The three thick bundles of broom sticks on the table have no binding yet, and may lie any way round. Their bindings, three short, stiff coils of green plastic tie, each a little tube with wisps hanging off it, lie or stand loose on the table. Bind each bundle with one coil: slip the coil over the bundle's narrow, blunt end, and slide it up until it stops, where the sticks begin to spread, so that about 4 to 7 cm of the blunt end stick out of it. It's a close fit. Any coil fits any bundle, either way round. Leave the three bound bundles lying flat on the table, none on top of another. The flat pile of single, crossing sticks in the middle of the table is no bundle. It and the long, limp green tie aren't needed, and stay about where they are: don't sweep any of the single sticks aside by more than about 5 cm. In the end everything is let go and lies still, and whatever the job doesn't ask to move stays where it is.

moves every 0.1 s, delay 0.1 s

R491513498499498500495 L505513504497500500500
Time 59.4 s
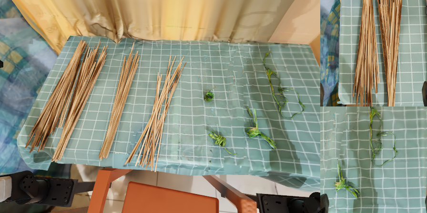C564 R617569296504588546600499492098 L392566313503587548600501491098

R482526496497496500495 L510527508494500501500
R471543492495492500490 L517546514488500501489
R463549492495490500492 L519556519484499501489
R460554492496489500488 L520563523481498502486
R459556494496488499492 L520566524480497503491
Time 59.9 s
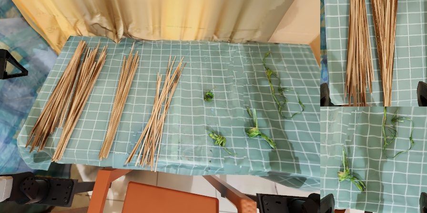C564 R607584292499592538600500503084 L399581316504593536599500488086

R460556496496488499494 L521566522480497503493
R460555497496489498500 L520564520481497503500
R464550499498491499500 L518558517483497503500
R467545499499493499500 L516553514485497503500
R474537502500495499500 L514544511487497502500
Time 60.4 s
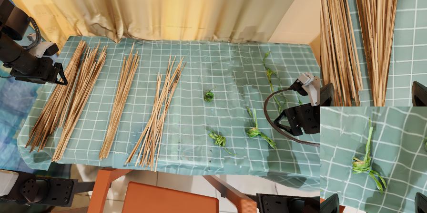C564 R589609287493596527597500524077 L408607326501600509599500487077

R477533502499497499500 L512536509490498502500
R486520504 L507519506494498502500
R493510503 L503506503
R499502503 L500497501
L499496500
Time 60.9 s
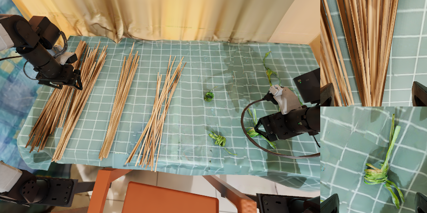C564 R582619288492596525596500529077 L412620329500600500599500488077

R500502498 L499496499
R501502497 L499497498
R500502497 L499498496
R500502497 L499501495
R500501498 L500501496
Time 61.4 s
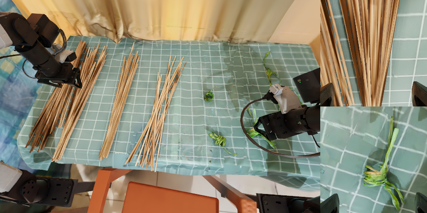C564 R582619288493596526596500527077 L412618330499600501599501489077

R501501498 L500501498
hold
hold
hold
hold
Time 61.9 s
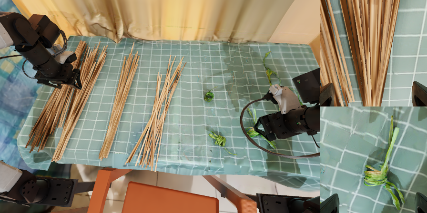C564 R582619288493596526596500527077 L412619329499600499599501489077

hold
hold
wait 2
R500512500500494500500 L499512501
R500525500500489500500 L497524501
R499537502501487500500 L497537501
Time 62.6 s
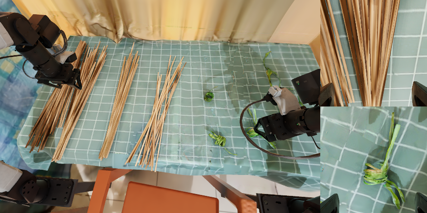C564 R583621287494597524596499529077 L412619329499600499599501489077

R497539506503487501500 L496546500
R495534511505491503500 L498544502
R494529515507494503500 L499539504
R494521516507496504500 L499531505503500499500
R494516515507497503500 L498525504503500499500
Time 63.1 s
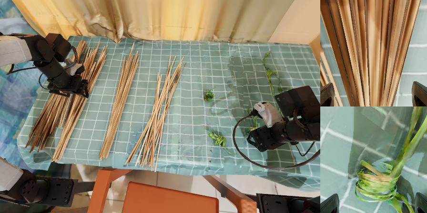C564 R584638284493598519592499539077 L412634328498600497599501489077

R494507514506498503500 L498517503
R495501512506498503500 L498510501
R495498510505498503500 L498506500
R496498507503498503500 L498506498
R496498506503498502500 L497505496
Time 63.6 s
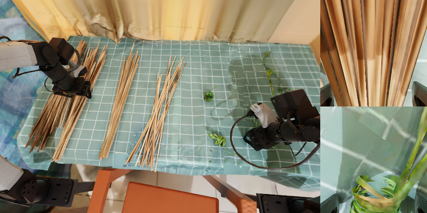C564 R583641286492597522592498540077 L412638330499600500599501489077

R496498505502499502500 L497505496
R497498505 L498504496
R498498503 L499502498
R499499502
R499499502
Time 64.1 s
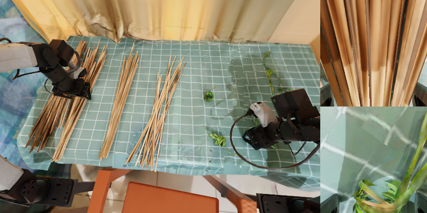C564 R583641287490597524591499541077 L411639329499600499599501490077

hold
hold
hold
L500500500500500500460
R500499501 L500500500500500500460
L500500500500500500460
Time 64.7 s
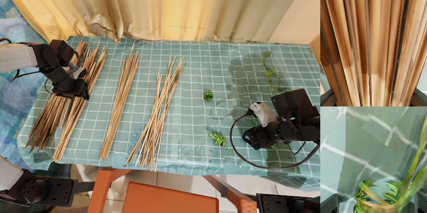C564 R582641287490597524591499541077 L411640329499600499599501489051

L499500500500500500460
L500500500500500500460
L500500500500500500460
L500500500500500500460
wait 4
R500485500 L500484500500497500490
R500471500 L500469500500493500490
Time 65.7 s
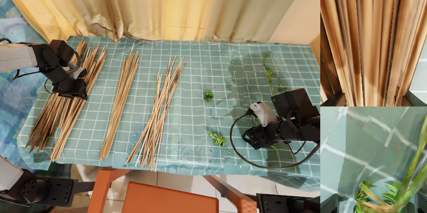C564 R582641288490597524591499541077 L412640329499600499599501489043

R500456500 L500451500500489500490
R501449496 L500436502502486500490
R503456490 L500433503504486500490
R504464485495500499500 L500436501503487500490
R505482483494500498500 L499456497501491500490
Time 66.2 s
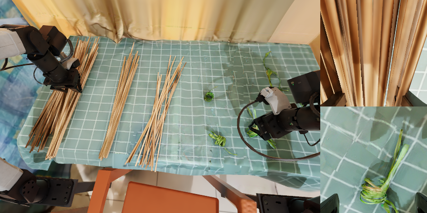C564 R581623292489595529591498541077 L412626330499600498600501500043

R504493485494500498500 L499473495500494500490
R504500487495500499500 L499484495501496500490
R503501491497500499500 L500485498502497500490
R502500495 L500485501504497500490
R501499496 L500485502504498500490
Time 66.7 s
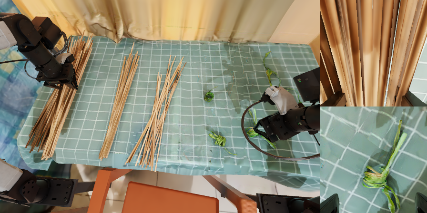C564 R582620289490596525591499541077 L411620328499600495600501505043

R501499497 L500486503504498500490
R501499498 L501489504504499500490
L501494504
L500498502
hold
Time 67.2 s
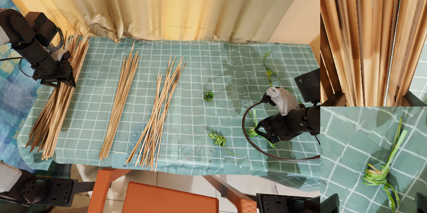C564 R582619288490596524591499541077 L411617328499600498600501507043

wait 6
R501513500500496500500
R501525501500492500500
R501538501500491500500
R499543503500491501500
R497540506501493501500
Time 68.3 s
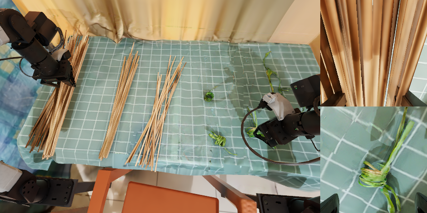C564 R584627287490597522590499544077 L411617329499600499600501507043

R495536508503495502500
R494527509504497502500
R495523508504498502500
R495514508503498502500
R496509506502498502500
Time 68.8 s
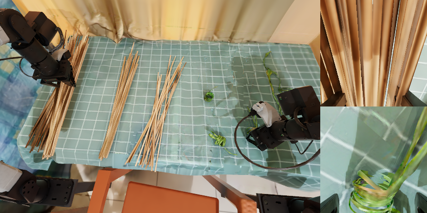C564 R584639287489597522588499547077 L411617329499600499600501507043

R496505504
R497504501
R497505499
R497505498
R498505498
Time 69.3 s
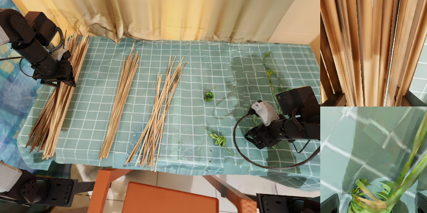C564 R583639289488596524588499548077 L411617329499600499600501507043

R499503498
hold
hold
hold
hold
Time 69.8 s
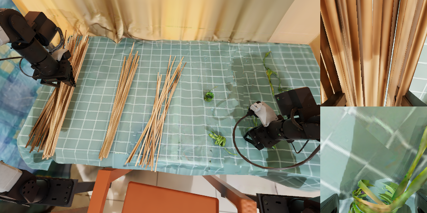C564 R583640288487596523587500549077 L411617329499600499600501507043

R500500500500500499460
R500500500500500499460
R500500500500500499460
R501500500500501499462
R501500500500501499467
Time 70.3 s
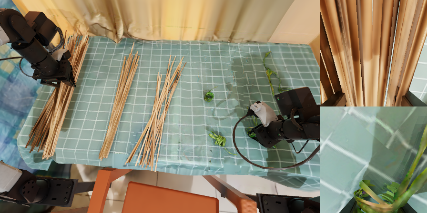C564 R583640288487596523587500549034 L411617329499600499600501507043

R501500500500501499467
R501500500500500500467
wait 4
R500500500500500500514
R500500500500500500513
R500500500500500500512
hold
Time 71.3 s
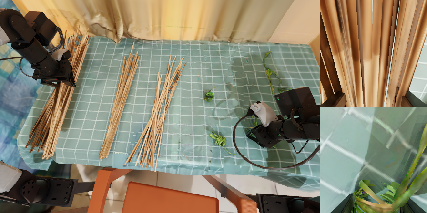C564 R583640288487596523587500549045 L411617329499600499600501507043

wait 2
R501500500500506500500
R501500500500512500500
R501500500500517500500
R500500501500519500500
R499499502501514500494
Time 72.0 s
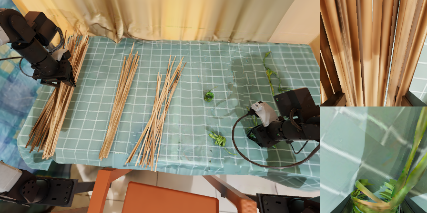C564 R583641288490597523592500540045 L411617329499600499600501507043

R500498502501510500494
R500498502501506500500
R499498502501503500500
R499498502
R499498502
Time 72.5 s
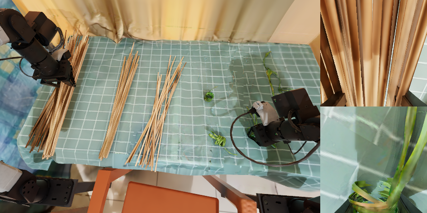C564 R584641288492597524595500531040 L411617329499600499600501507043

R499498502501501500460
R499498502501501500460
R499498502501500500471
R499498502501500500471
R500498502501500500472
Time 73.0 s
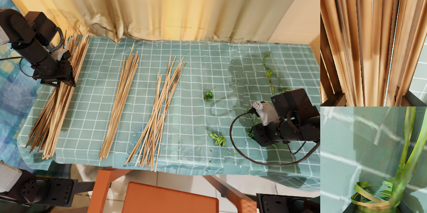C564 R583641288493597524595499530029 L411617329499600499600501507043

R500498502
R500498502
R500499502
R499499501
R499499501
R500499501
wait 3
R500491500
R500482500
R499472499500498500490
R498467497499496500490
R493466488498493500490
R488466480496489499490
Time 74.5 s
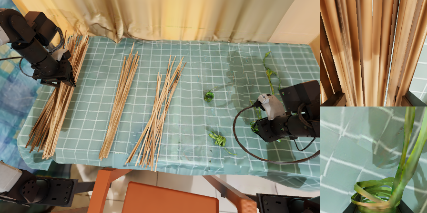C564 R582631290491595530595499531029 L411617329499600499600501507043

R478472471496486499490 L513498496500495500490
R472477467495484499490 L525497491500491500490
R468486463495484499490 L539494486500484500490
R467491463495486498490 L546493482499479499490
R467492465497487499490 L547493480499473499490
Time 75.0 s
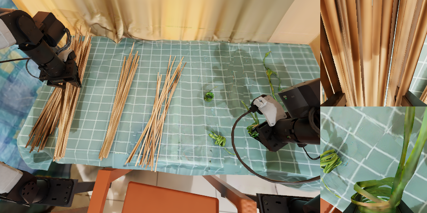C564 R571620282485595528587499550029 L420616327499600500599501513043

R467491468498488499490 L546493480499470500490
R468490471499489499490 L546493481499467500490
R467489472499489499490 L547492482499467499490
R468490473499490499490 L546492485500466499490
R469492475499490499490 L547495485500466499490
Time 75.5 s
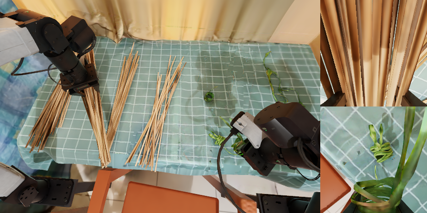C564 R554615270478595524573500569029 L439613318499600499591501541043

R470495480499492498490 L547499484499466500490
R471497484499493498490 L547503483497467501490
R471498493500494498490 L544507484496469501490
R472498499500495498490 L540508485496471502490
R475499506500496499490 L535507486496474502490
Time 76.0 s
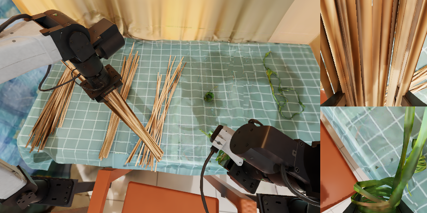C564 R541612262475595520562500578029 L459611312502600502573497568043

R476500510500497500490 L531506487496477502490
R480501511 L519507491496484503490
R482501511 L507508494496489503490
R488501507 L500508496496493503490
R493502504 L498508497496495503490
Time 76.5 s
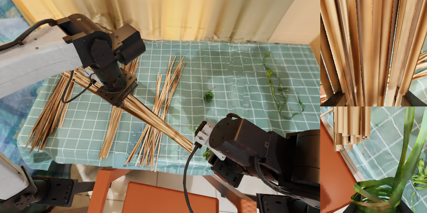C564 R533612265474595520561500579029 L469611308503600502559497580043

R497502502 L498508497496497503490
R498502502 L498508497496498503490
R498502502 L499507497497498503490
R497502501 L500505498498499502490
R497502501
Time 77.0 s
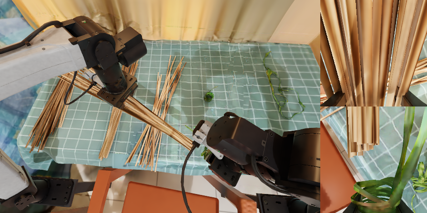C564 R532612266474594520560500580029 L469612308500600499557500582043

R498502500
hold
hold
hold
hold
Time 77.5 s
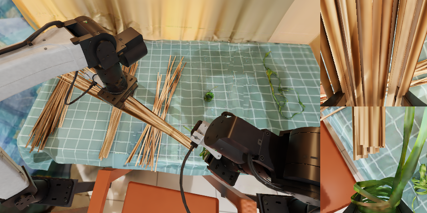C564 R531612266474595519559500581029 L469612308500600499556501583043

R497501499500502500490
R493502497500503500490
R490502501500503500490
R489501505501503500490
R489500507501503500490
R490499507501503500490
R494499505
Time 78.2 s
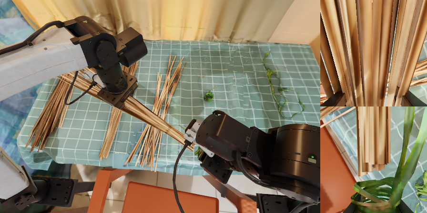C564 R528613267474595519560500580029 L469612308500600499556501583043

R498500503
R501500502
R501500502
R501500502
R501500502
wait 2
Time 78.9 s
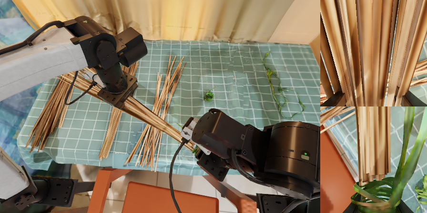C564 R527613268474595520561500579029 L469612308500600499556501583042

hold
hold
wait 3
R498500499
R496500500
R494500501
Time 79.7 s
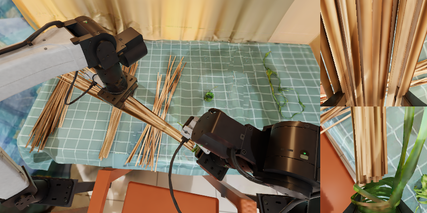C564 R526613269475595521562499579029 L469612308500600499556501583042

R493500503
R493500504
R493500505
R491499506
R491498507
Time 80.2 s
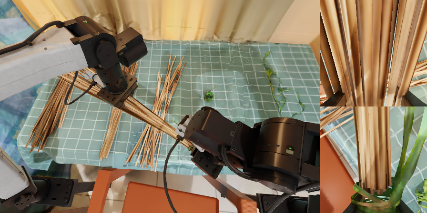C564 R524613270476595520562499579029 L468612308500600499556501583042

R490498508
R490498509
R492499507
R495499504
R497499502
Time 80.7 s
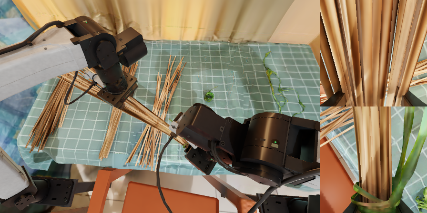C564 R521613271476595520562499579029 L469612308500600499557501582042

R498499502
R498499502
R498499502
R498499502
R498499501
R498499501
R498499500
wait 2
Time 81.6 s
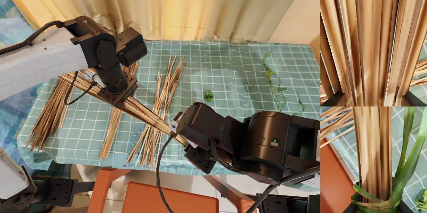C564 R521613272476595520562499579029 L469612308500600499557501582042

hold
R492499506
R485499511
R477499517
R472498520
R471497521 L502500499
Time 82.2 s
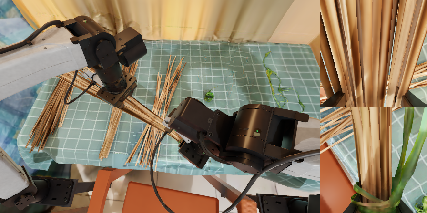C564 R517614275477596519561499579029 L468612308498600500556501583042

R472497520 L504500498
R474497518 L504500498
R476497517 L504500498
R479497514 L504500498
R481497513 L504500498
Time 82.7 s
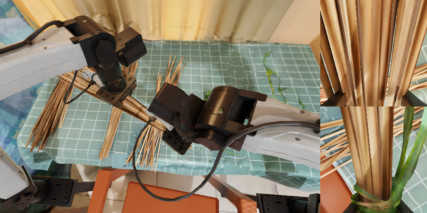C564 R508614282477595519561499579029 L467613309497600500556501583042

R486498509 L504500498
R491498506 L504500498
R497498501502500503490 L503500498
R502499497502500503490 L503500498
R502499497502500502490 L503500498
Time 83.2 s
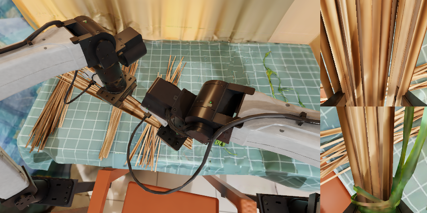C564 R505614284478596519561499579029 L467613309498600501556501583042

R501498497 L503499498
R501498498 L502499498
R501498498 L502499499
R501498499 L502499499
R501498499 L502499499
R501498499 L501499499
hold
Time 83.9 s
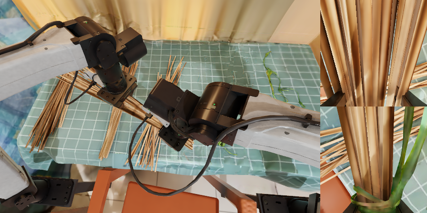C564 R506614284476595520561499579029 L468613308499600500556501583042

hold
hold
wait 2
R499500501500500501538
R499500501500500501538
R500500500500500500530
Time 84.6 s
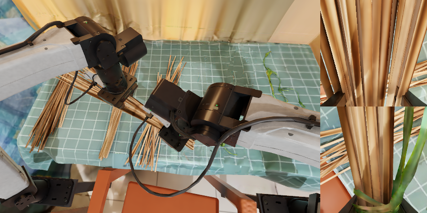C564 R505613284475594521561499579050 L469613307502600498556501583042

R505502497 L492499505502500504490
R508503496498500497500 L489499507503499505490
R508503496498500497500 L489499507503499505490
R507502496498500497500 L490500505502500505490
R506501496 L492500504502500504490
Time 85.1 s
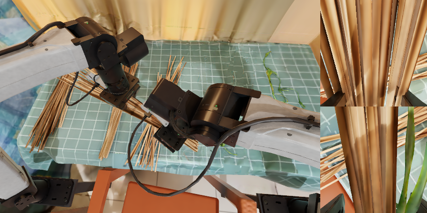C564 R505613284474594521561499579065 L471613307503600497557500582042

R504500497 L494500503501500503490
R503493498 L496501502
R503487498 L498501501
R503481497
R502474497
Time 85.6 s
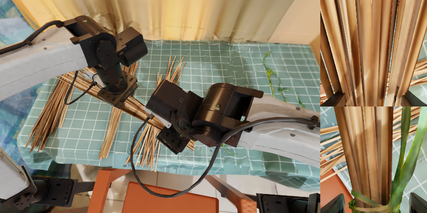C564 R507613283477595519561499579065 L469612308500600499556501583042

R504470498 L491501503500505500490
R508469497 L481501507500509500490
R517475497500498501500 L469501511500515500490
R523482497500496500500 L462500513500520500490
R528494498499494500500 L462495514501525498490
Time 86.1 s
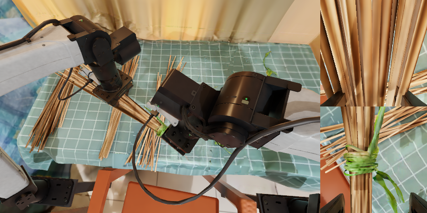C564 R511604281475595520561499579065 L462614311497600497562504579042

R532507499499492498500 L463492514503529497490
R532516499499491498500 L464494513503531497490
R527517501499490499500 L465496513503532497490
R524515502500489501506 L467499514503532497490
R521513504501489502506 L467501515503532497490
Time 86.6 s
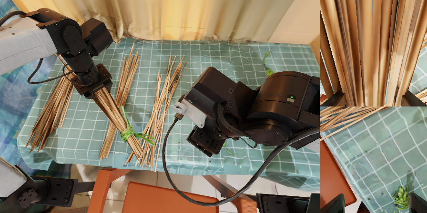C564 R526607280478596516556499583067 L445614317497600496582504557042

R521513503501489502506 L468504515503532497490
R520513503501488502500 L469506515503532497490
R519512503501489502500 L470510515504532497490
R518512503501489502500 L471513516504532497490
R516511503501490502500 L473518517505532497490
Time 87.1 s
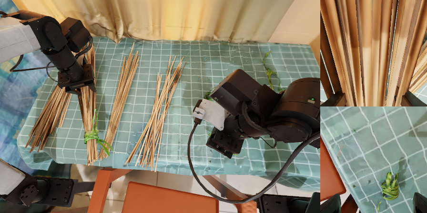C564 R538612281478597513548499588073 L430618322497600494596504527042

R515511503501490502500 L474522519505531497490
R514511503501491502500 L478528517505528497490
R513510502501491502500 L481533515505525497490
R512509502500492502500 L488539511504518497490
R510508502500493502500 L493542509503512498490
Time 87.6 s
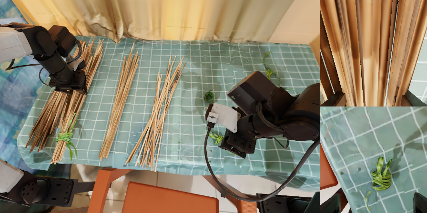C564 R547617281478597511542499591073 L418627326497600496600503498042

R509508502500493502500 L499537508504507497490
R508508501500494502500 L502531508505505497490
R503505501501495502500 L504519508505503497490
R499502501501496502500 L505511508505502497490
R496501502501496502500 L505507506503501497490
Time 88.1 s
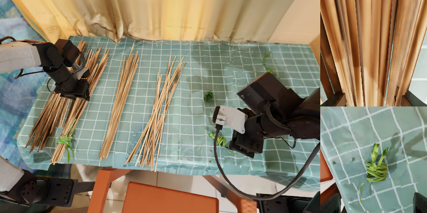C564 R552619281478597510538499593073 L416637326497600497599503490042

R496501502500497502500 L504507503502501498490
R496501501 L504507502
R496501501 L504506502
R497501501 L504506501
R498502501 L504504501
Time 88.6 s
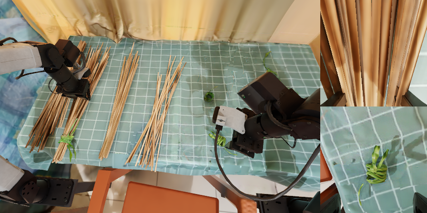C564 R551619281476597510536499593073 L416638327497600499599502489042

R499502501 L503502500
R499502500 L502501499
R500502500 L501501498
R500502500 L501501498
L501500498
